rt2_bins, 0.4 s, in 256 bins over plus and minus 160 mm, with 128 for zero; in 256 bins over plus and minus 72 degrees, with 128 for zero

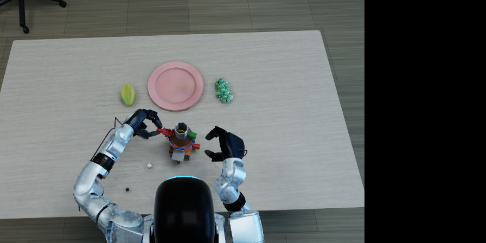R 263 -82 217, 24 84 -49, 96 -15 23, 32, tips -52 63 120, -51 101 127, -62 41 42. L 339 85 169, -25 -76 -59, 96 -28 -4, 12, tips 5 79 129, 4 94 126, 45 43 58. Camera -10 0 1082, 38 0 -92, -4 -100 -1

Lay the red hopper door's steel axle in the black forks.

0 157 147 116 133 165 125 177 128 128 128 128 128 128 128 128 128 128 129 128 128 127 128 255 128 128 128 128 128 128 128 128 128
